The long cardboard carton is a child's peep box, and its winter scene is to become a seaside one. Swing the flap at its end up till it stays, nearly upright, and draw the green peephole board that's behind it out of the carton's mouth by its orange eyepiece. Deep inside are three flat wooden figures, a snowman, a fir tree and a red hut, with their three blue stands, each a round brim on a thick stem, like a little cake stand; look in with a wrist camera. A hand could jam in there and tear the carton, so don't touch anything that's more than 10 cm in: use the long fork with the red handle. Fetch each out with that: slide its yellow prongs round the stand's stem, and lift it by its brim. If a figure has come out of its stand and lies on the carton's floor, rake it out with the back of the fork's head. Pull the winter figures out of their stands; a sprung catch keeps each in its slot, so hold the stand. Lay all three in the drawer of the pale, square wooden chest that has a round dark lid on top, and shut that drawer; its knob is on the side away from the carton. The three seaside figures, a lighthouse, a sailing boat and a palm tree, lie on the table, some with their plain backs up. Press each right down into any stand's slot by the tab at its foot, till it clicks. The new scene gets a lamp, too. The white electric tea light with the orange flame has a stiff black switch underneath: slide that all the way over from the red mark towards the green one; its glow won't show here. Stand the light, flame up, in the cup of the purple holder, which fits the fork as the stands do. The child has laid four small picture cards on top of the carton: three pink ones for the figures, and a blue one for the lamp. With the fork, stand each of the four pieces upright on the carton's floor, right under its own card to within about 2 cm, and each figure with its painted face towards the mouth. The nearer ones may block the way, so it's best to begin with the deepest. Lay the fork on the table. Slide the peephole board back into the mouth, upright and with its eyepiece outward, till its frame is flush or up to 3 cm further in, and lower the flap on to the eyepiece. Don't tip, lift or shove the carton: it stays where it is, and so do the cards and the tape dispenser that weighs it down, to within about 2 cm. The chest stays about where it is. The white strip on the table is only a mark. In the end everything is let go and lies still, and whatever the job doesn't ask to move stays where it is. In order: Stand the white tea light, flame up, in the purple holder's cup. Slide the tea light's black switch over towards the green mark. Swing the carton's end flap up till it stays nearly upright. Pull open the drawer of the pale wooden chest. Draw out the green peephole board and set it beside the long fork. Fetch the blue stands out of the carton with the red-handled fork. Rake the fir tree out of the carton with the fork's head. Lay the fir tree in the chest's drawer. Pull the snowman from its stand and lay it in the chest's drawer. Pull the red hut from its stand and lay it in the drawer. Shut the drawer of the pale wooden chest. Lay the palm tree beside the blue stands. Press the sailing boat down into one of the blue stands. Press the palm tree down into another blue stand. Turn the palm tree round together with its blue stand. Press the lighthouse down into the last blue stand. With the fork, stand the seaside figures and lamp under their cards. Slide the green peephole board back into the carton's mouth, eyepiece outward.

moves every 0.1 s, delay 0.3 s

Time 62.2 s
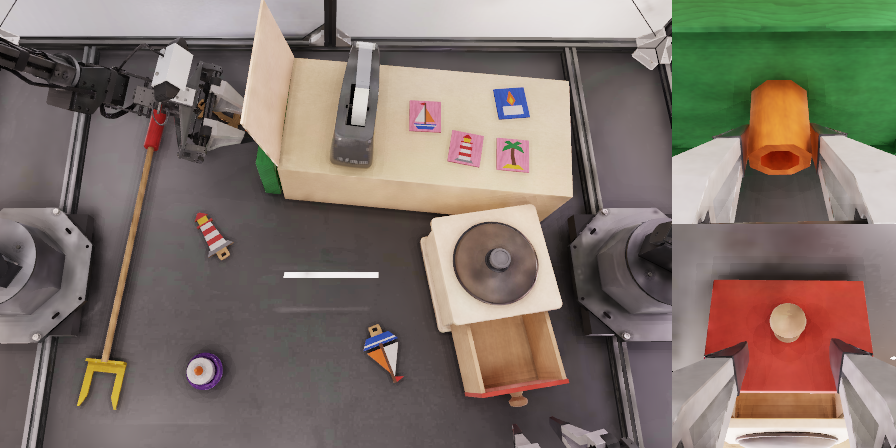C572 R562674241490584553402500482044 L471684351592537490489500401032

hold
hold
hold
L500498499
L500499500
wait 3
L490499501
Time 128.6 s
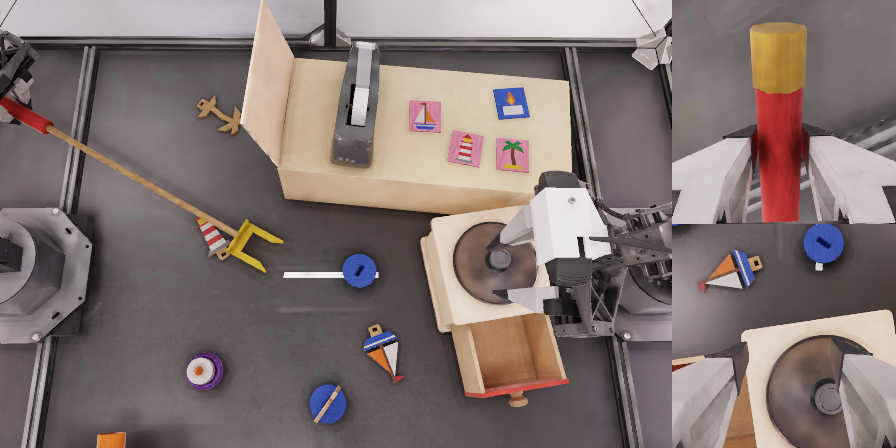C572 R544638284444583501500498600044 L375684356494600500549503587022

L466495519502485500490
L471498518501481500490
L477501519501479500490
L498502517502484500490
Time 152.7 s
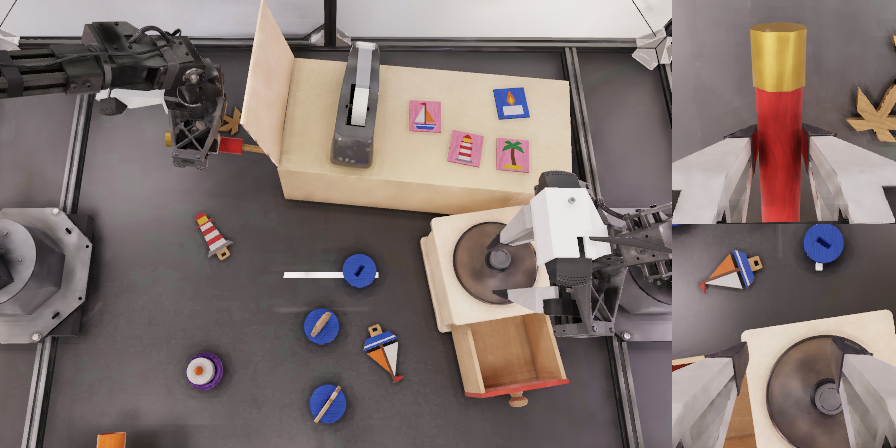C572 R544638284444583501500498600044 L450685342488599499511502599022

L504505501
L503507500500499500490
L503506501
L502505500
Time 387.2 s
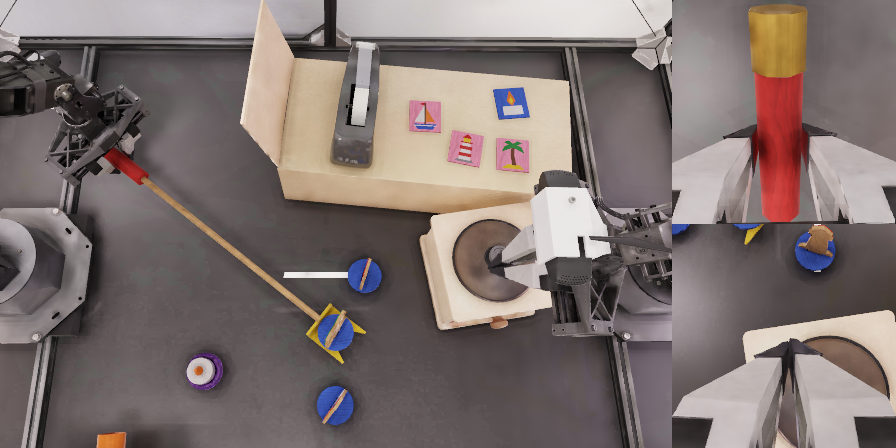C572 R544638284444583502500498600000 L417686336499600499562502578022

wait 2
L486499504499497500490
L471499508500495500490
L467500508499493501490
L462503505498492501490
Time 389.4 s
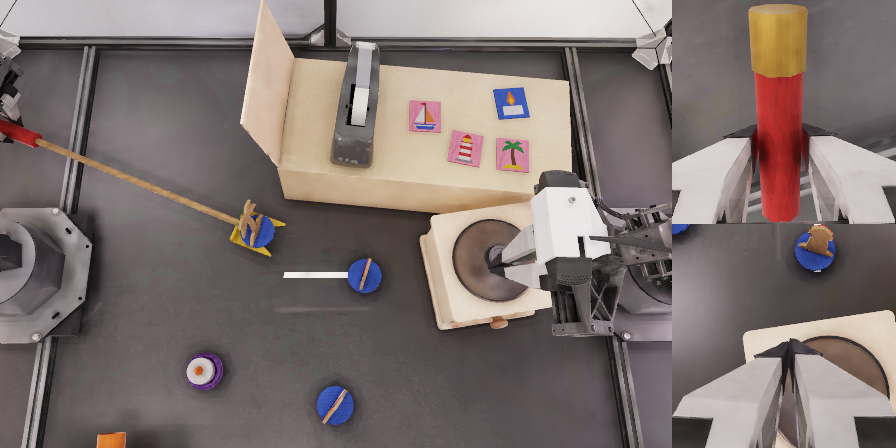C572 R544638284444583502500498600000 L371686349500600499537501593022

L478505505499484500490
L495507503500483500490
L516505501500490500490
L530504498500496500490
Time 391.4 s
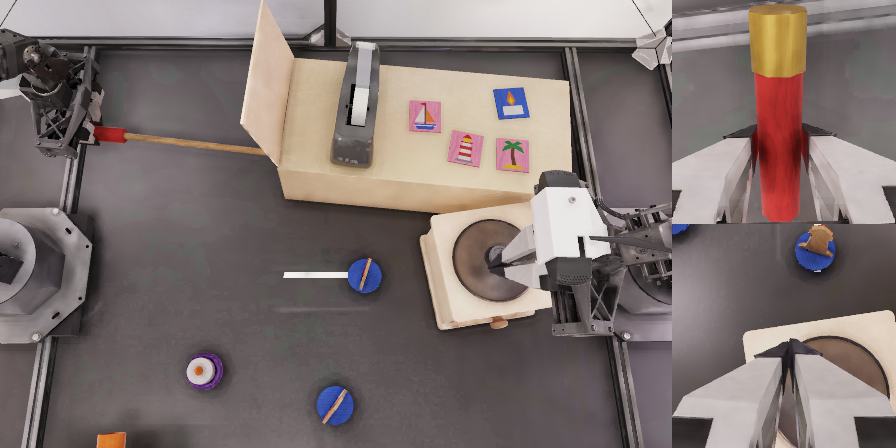C572 R544638284444583502500498600000 L407686347500600499511501599022

L540500494499500500490
L540500495
L540501495
L540500494
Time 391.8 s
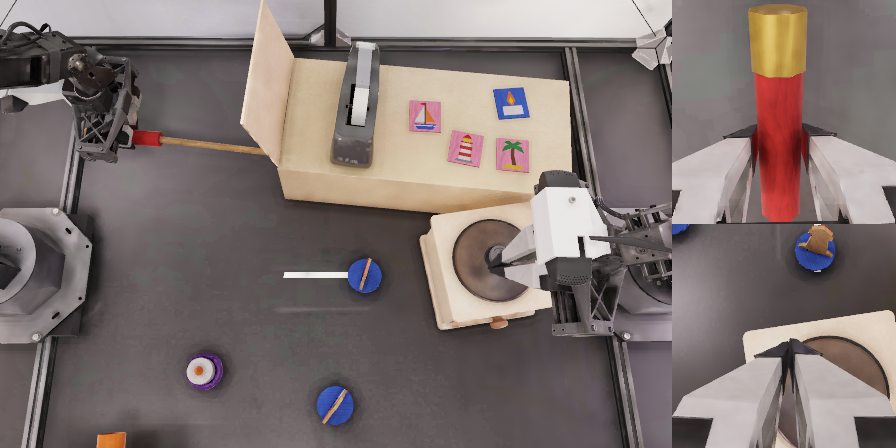C572 R544638284444583502500498600000 L421686345499600499511501599022

L538501494
L535501494
L530501496
L525501497
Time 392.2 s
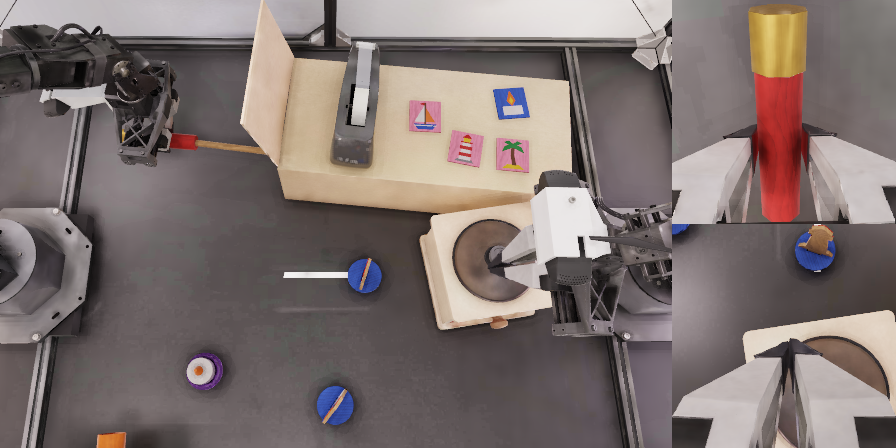C572 R544638284444583502500498600000 L434686344499600499511501599022

L522502497
L521502496
L522502497
L522502497
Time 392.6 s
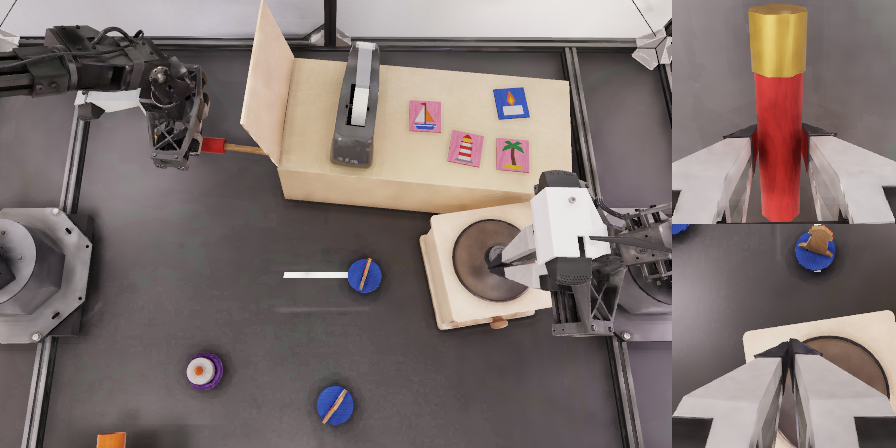C572 R544638284444583502500498600000 L445686343499600499512501599022

L514501498
L512500497
L512501498
L513501498
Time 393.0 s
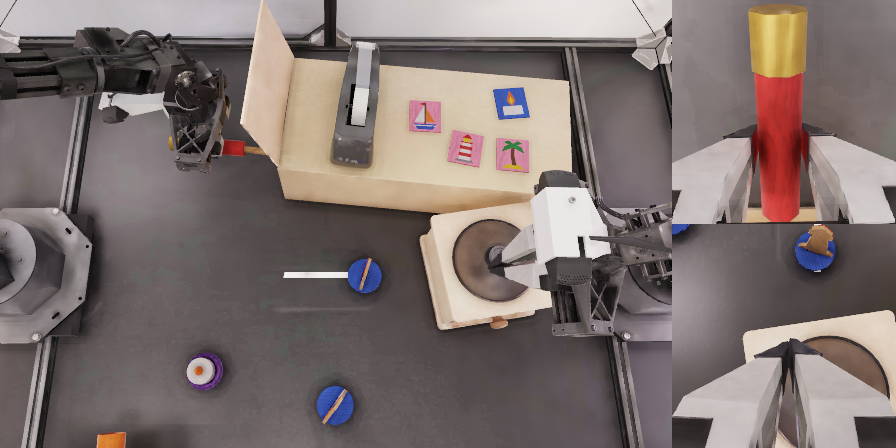C572 R544638284444583502500498600000 L452687342499600499512501599022

L510500498
L508500498
L507502498
L508502498
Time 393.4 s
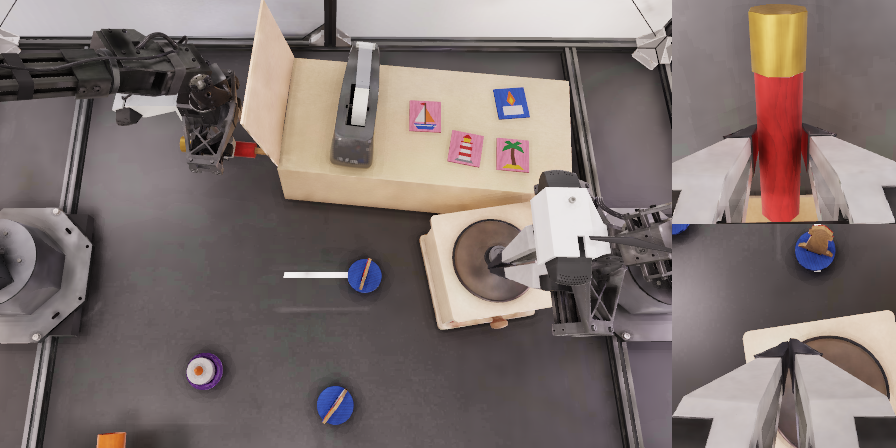C572 R544638284444583502500498600000 L457687341499600499512501599022

L505502498500500502490
L503502499
L501503499500499503490
L500503500500499503490
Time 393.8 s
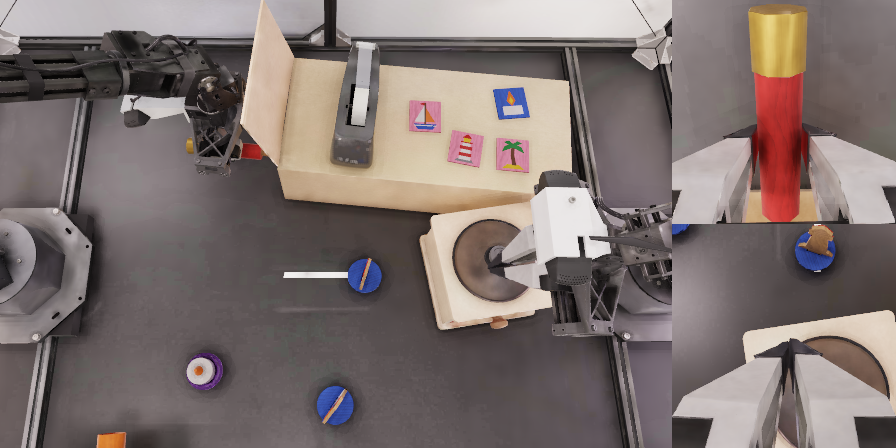C572 R544638284444583502500498600000 L459688341498600499512501599022

hold
hold
hold
hold
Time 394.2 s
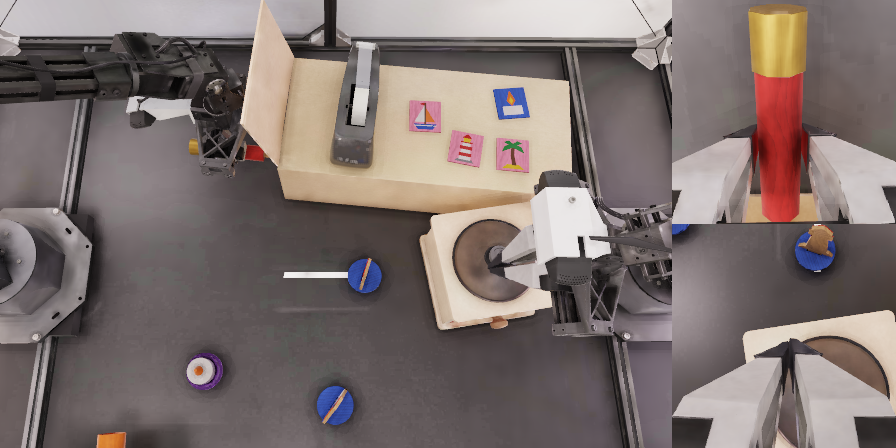C572 R544638284444583502500498600000 L459689341496600499512502599022

hold
hold
hold
L491499501
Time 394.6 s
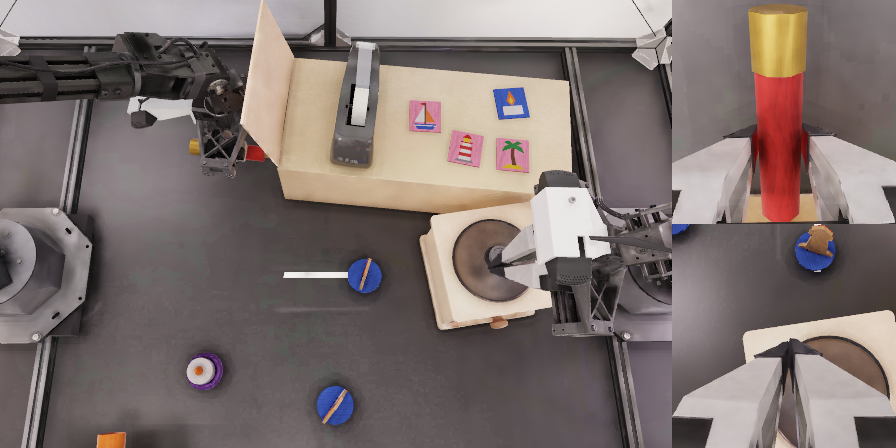C572 R544638284444583502500498600000 L460689341495600499512502599022

L483499502
L476498502
L473496504
L473496505
L473496504
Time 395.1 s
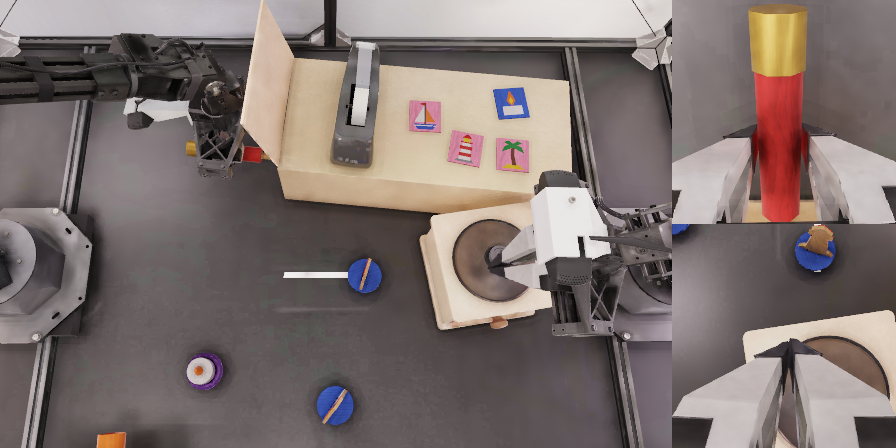C572 R544638284444583502500498600000 L457689341495600499511502599022

L469495503
L465495503
L459496503
L456497505
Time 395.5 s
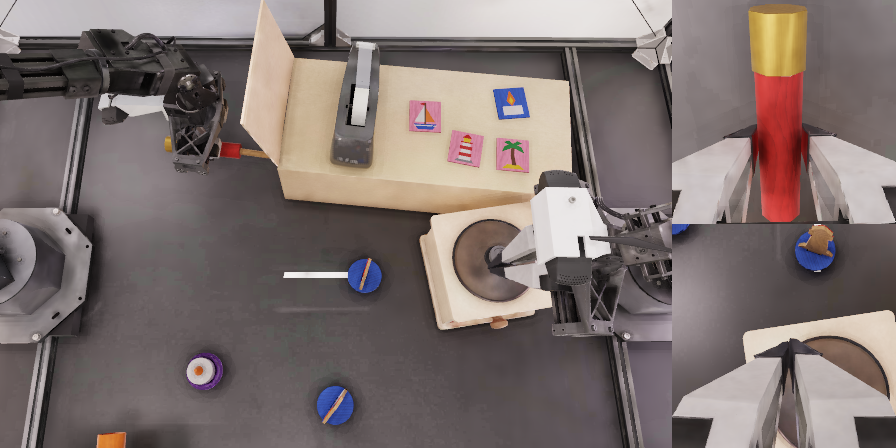C572 R544638284444583502500498600000 L449688342495600499511502599022

L454498505
L454499504
L466500502
L466501502
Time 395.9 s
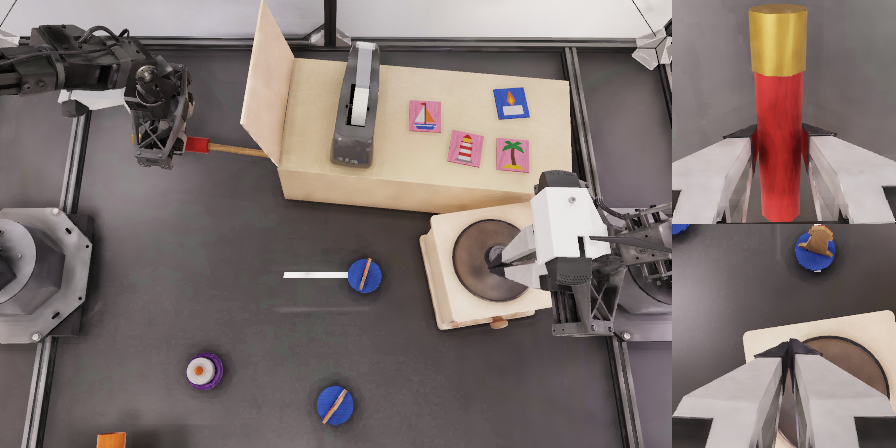C572 R544638284444583502500498600000 L436686344495600499512502599022

L463501501
L468502501
L466501501
L462501501
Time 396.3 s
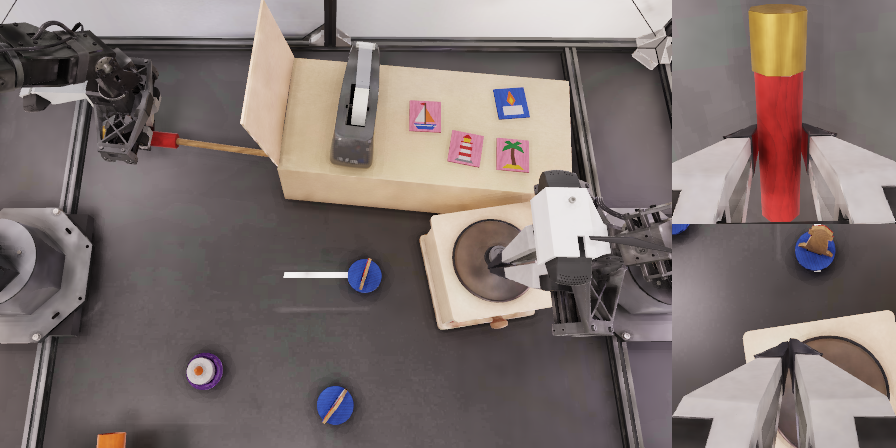C572 R544638284444583502500498600000 L424686345495600499512502599022

L467502501
L466502500
L463502500
L468502500
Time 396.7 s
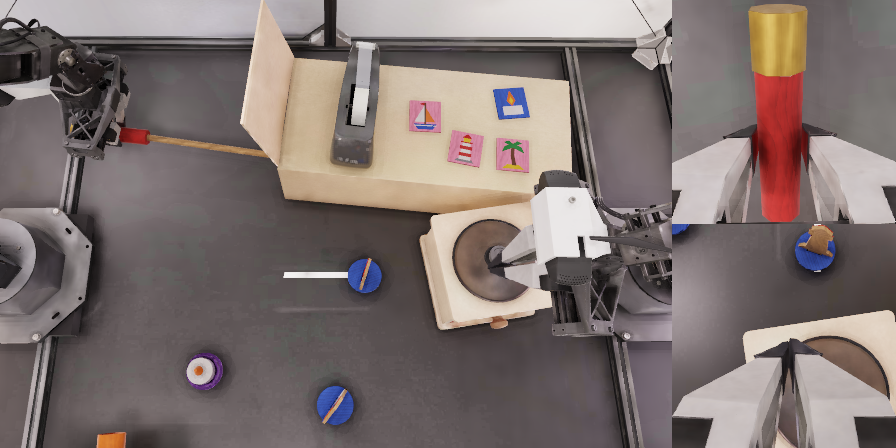C572 R544638284444583502500498600000 L413685347496600499512502599022

L466502500
L463503499
L469502500
L467502500
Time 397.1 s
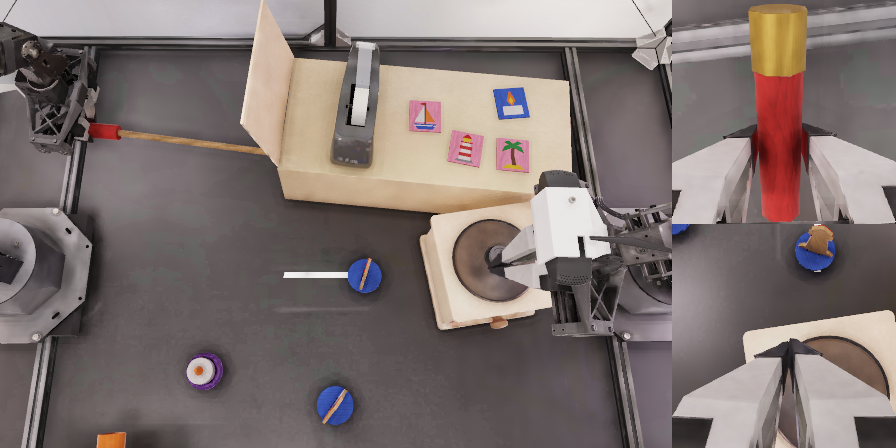C572 R544638284444583502500498600000 L403685348496600499512501599022

L464503499
L469503498
L468502499
L465502499
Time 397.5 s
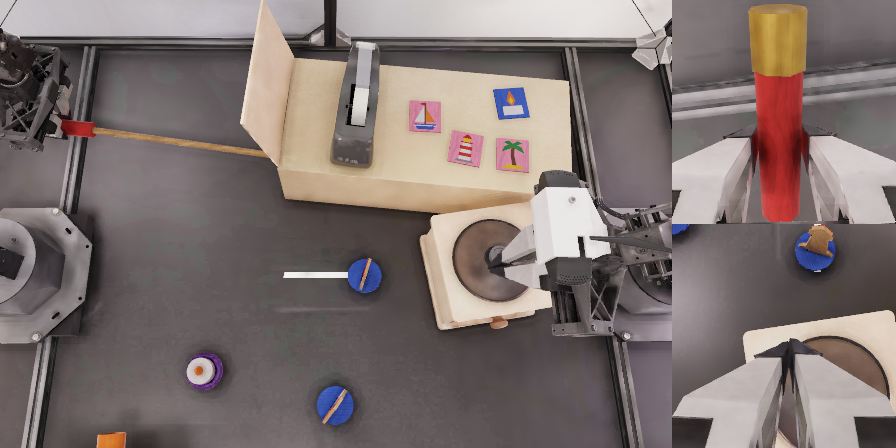C572 R544638284444583502500498600000 L392684349496600499512501599022

L470503499
L468502501
L465503502500500501490
L470502503
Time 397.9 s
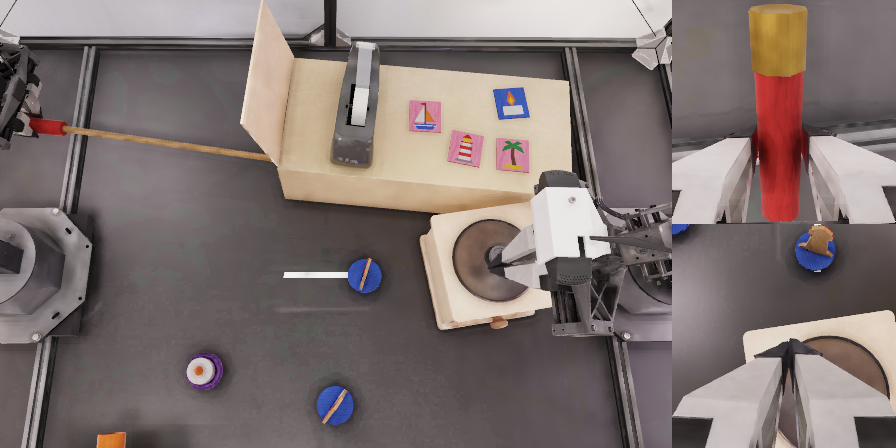C572 R544638284444583502500498600000 L382684350496600499513502599022

L468501505501502500490
L465501507500506500490
L471501506500504500490
L483501506500509500490
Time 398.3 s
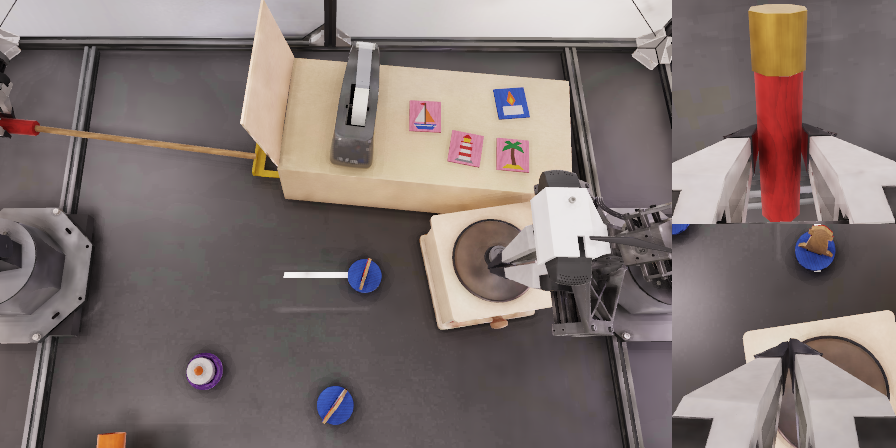C572 R544638284444583502500498600000 L370685350495600498512502599022

L492500509500517500490
L499500510501521500490
L502501509501521500490
L507500509501522500490
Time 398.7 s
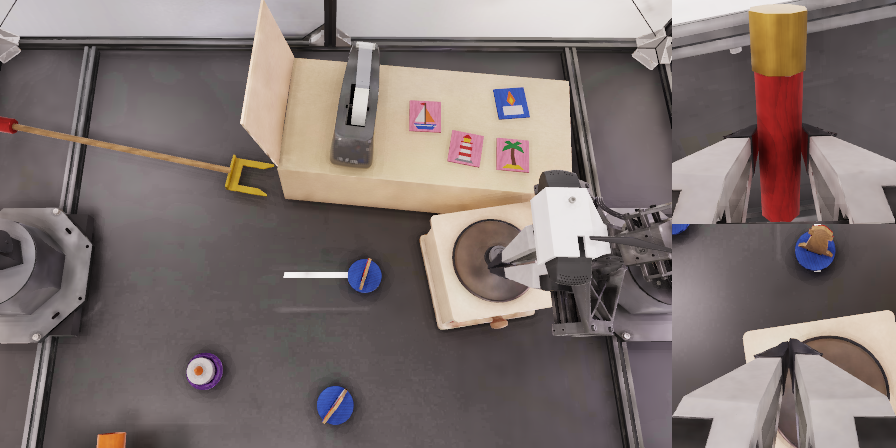C572 R544638284444583502500498600000 L362685352495600499522502597022

L510499509501523500490
L514499507500523500490
L516499506500523500490
L518503503501522500490
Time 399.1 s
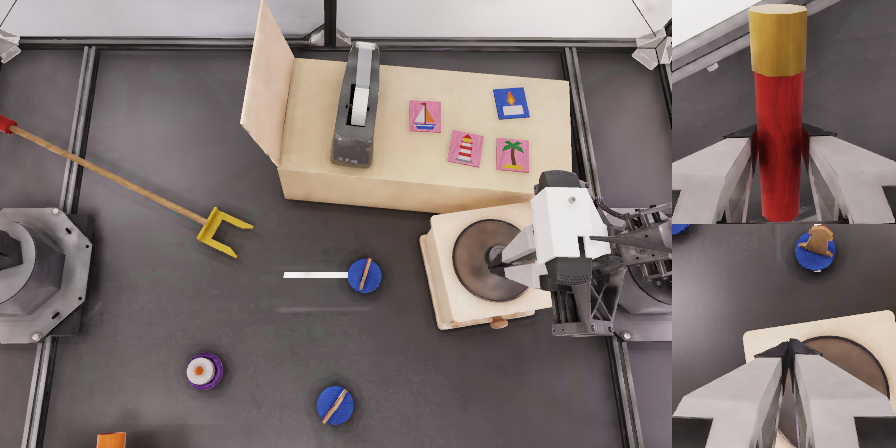C572 R544638284444583502500498600000 L363685354495600500544502590022

L518506502501519500490
L515507499501516500490
L512508495500510499490
L508508494500505499490
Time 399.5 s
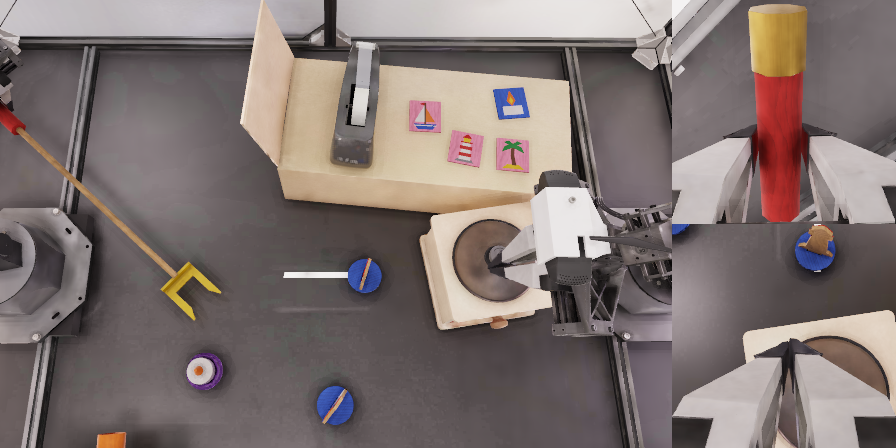C572 R544638284444583502500498600000 L368684357495600501569502572022

L507508493
L506508493500502500490
L506508493
L506508493500502500490
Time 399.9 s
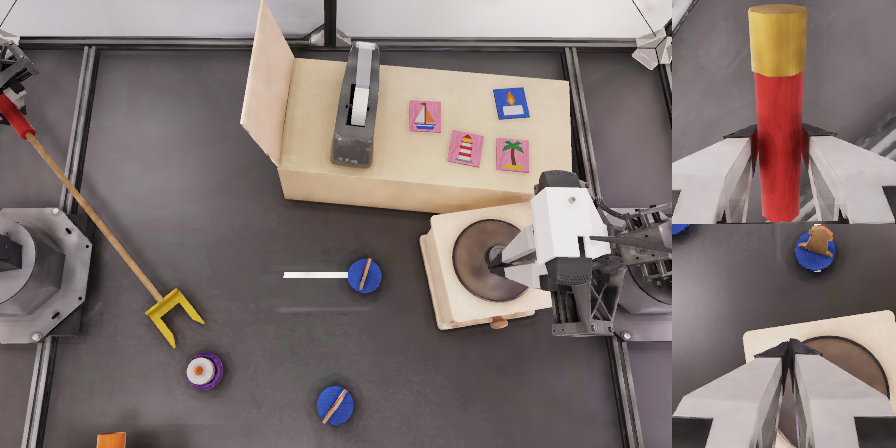C572 R544638284444583502500498600000 L371686356496600502576502565022

L504506494
L502505495
L502503496
L501502497
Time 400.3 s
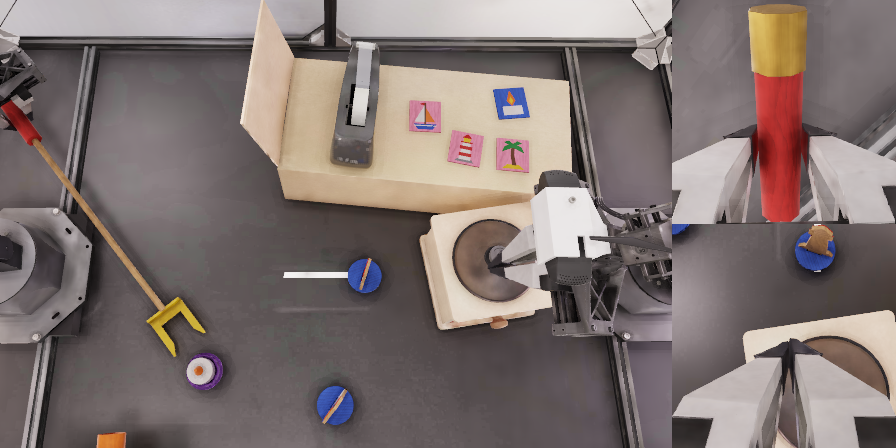C572 R544638284444583502500498600000 L373688355496600502578502563022

L501502497
L501502497
L501502497
L501502497
L501502497
L500502498
L501502497
L501503497
L501502497
L501502497
L500502498
L501502497
L501502497
L501502497
L501502497
L500502497
L500502498
L501501499
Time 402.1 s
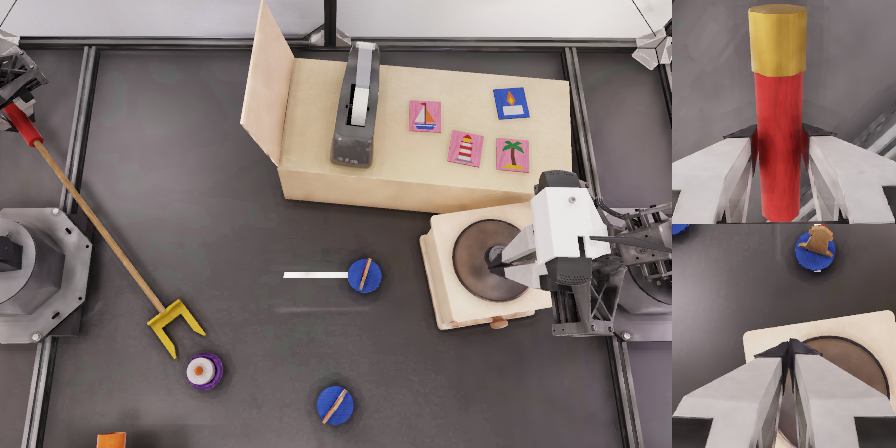C572 R544638284444583502500498600000 L374689355496600502578502563022

L500501498
L500501498
L500501498
L500501498
L505502494
L509502489
L513502486
L514502485
L513502483
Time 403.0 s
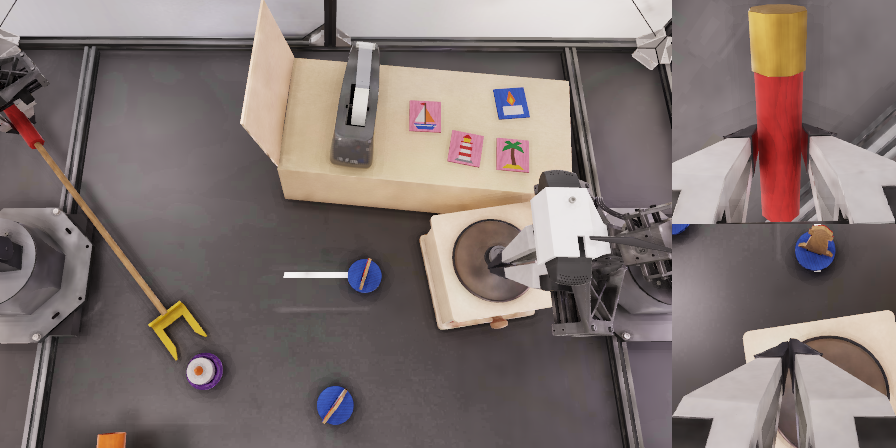C572 R544638284444583502500498600000 L375689353496600502578502563022

L513502483
L512502483
L513502482
L513502482
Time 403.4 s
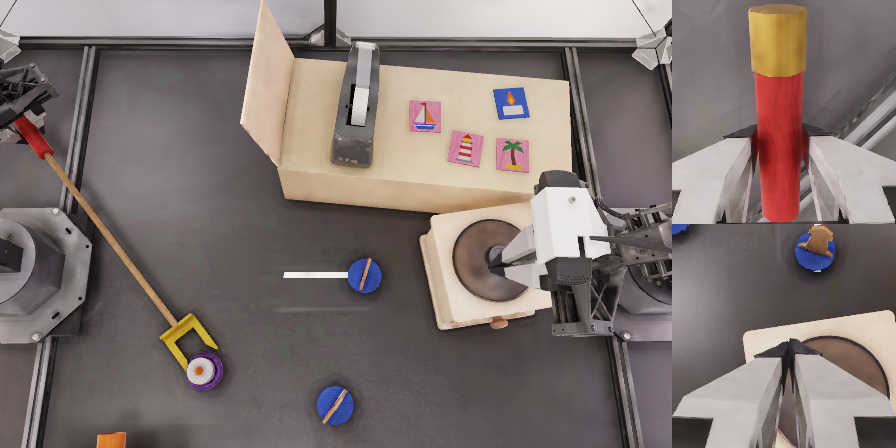C572 R544638284444583502500498600000 L379689349496600503578501563022

L513503481
L508502487
L507502488498501499490
L507501488
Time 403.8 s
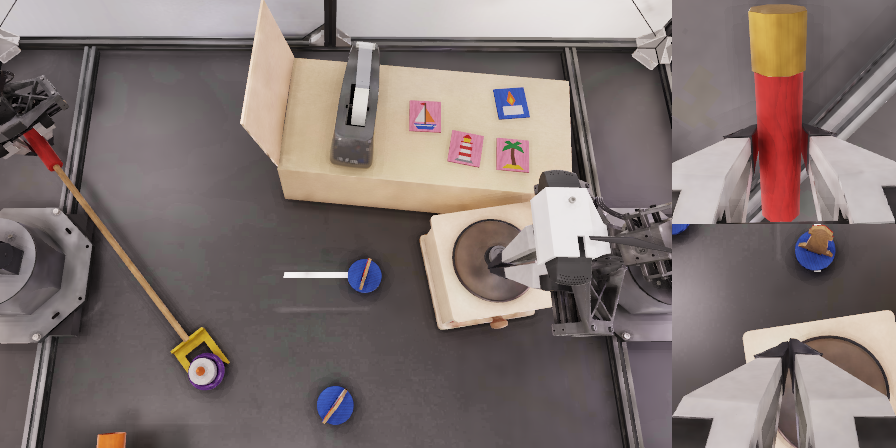C572 R544638284444583502500498600000 L383689344496600503578501563022

L507501488
L506499490498500499490
L504496492497500498490
L504494492496500498490
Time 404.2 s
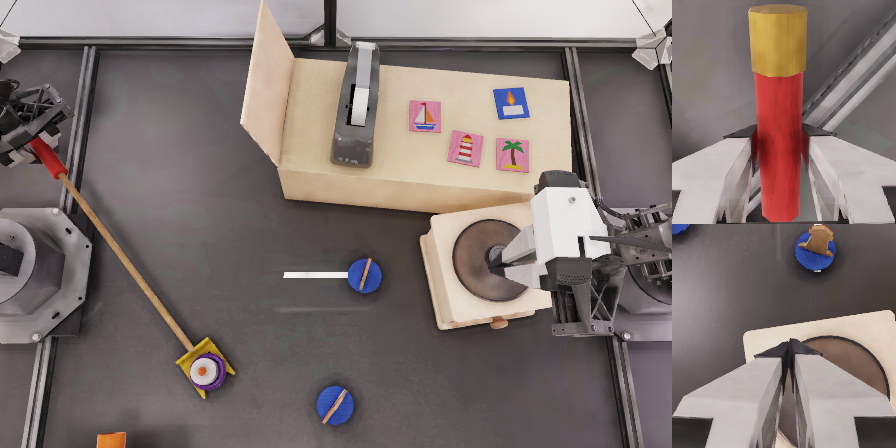C572 R544638284444583502500498600000 L386688340496600503578501562022

L504493493496500498490
L503495498
L502497501
L501499502
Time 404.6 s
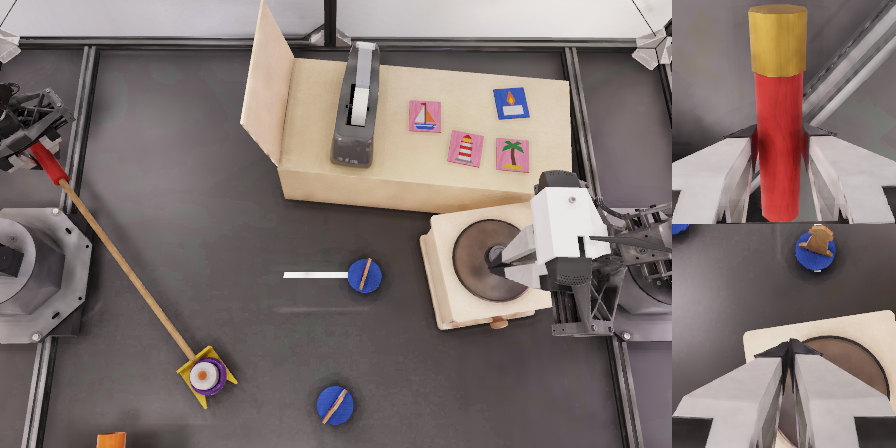C572 R544638284444583502500498600000 L387687337498600500578502563022

L501499502
L501499503
L502500502
L502500503
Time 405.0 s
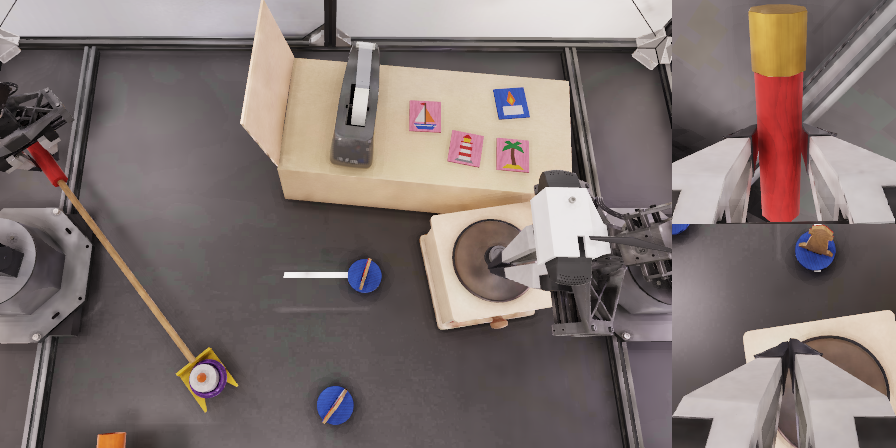C572 R544638284444583502500498600000 L388686336498600498578502563022

L501500503
L501500502
L501500502
L501500502
L501500502
L501500502
L501500502
L501499503
L501500502
L501500502
L501500502
L501500503
L501500502
L501500502
L501500502
L501500503
L501500502
L501500502
L490500512500495499490
L479499522500489499490
L479499520500489499490
L477500521500488500490
L475500525500486500490
L470500529500483500490
L468500528500482499490
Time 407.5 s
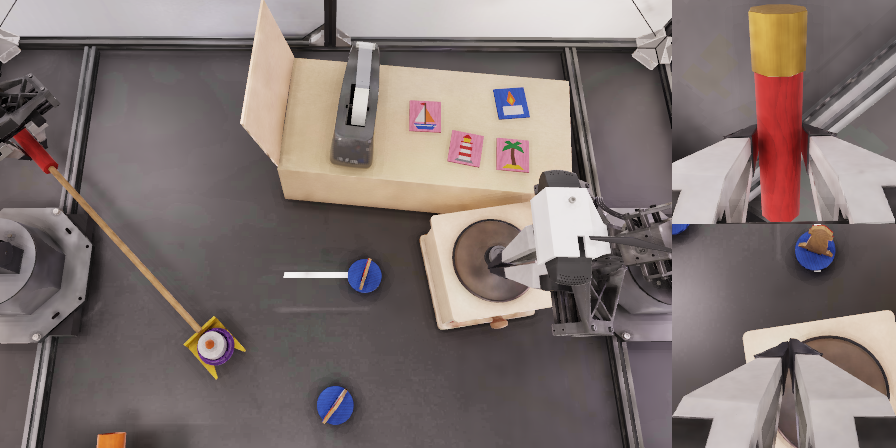C572 R544638284444583502500498600000 L382685341499600498571502570022

L470499527500482499490
L471499527501481500490
L474500526500481500490
L475500525500482499490
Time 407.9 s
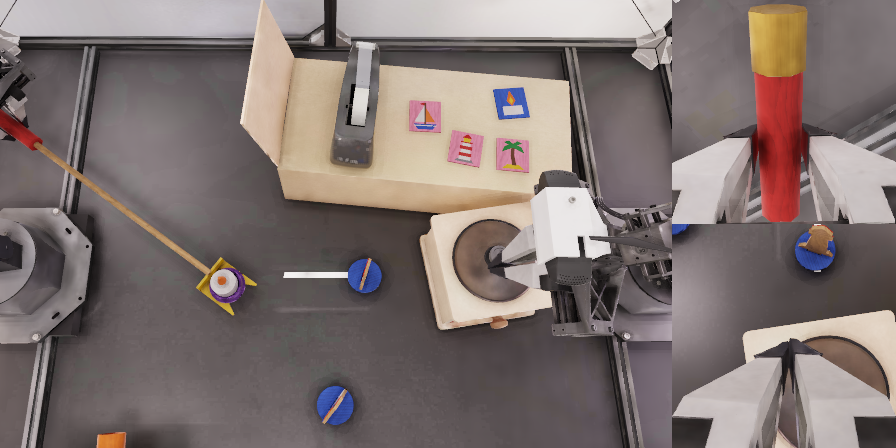C572 R544638284444583502500498600000 L374685349499600498559502581022

L476499524500482499490
L477498523501482500490
L482499523501482500490
L486499522500482500490
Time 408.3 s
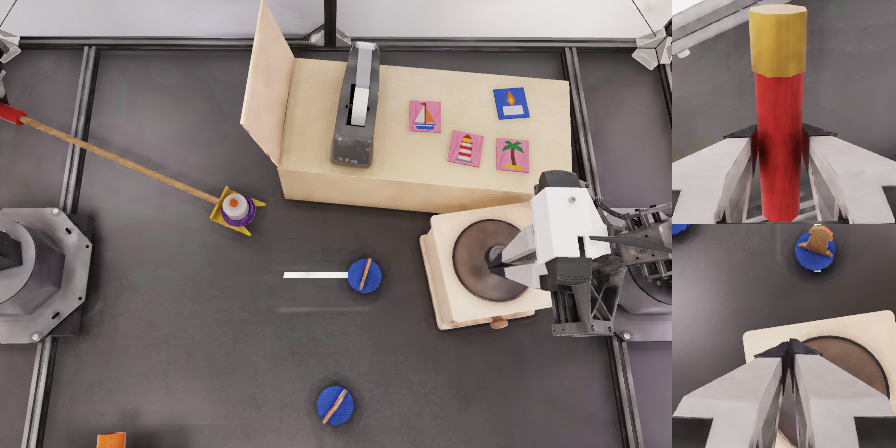C572 R544638284444583502500498600000 L365685359500600498538502593022

L504498518501487500490
L521499513500491499490
L534499509500497499490
L540499506
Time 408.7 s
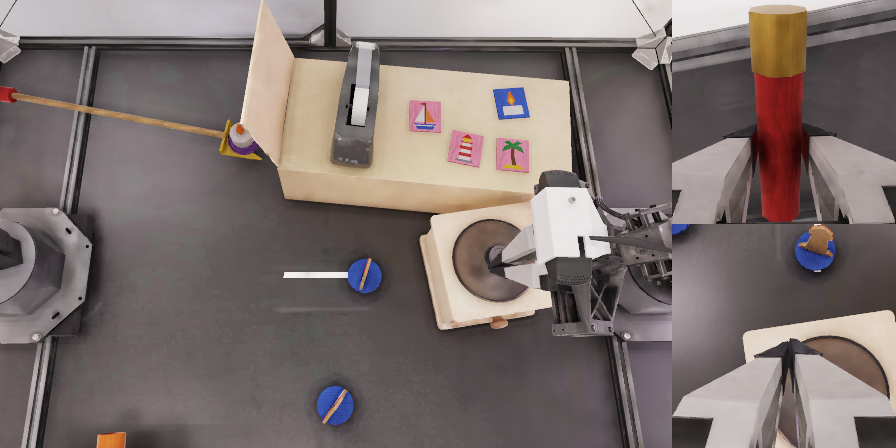C572 R544638284444583502500498600000 L360685366500600498516502599022

L540500504
L540499502
L541499498
L541499497
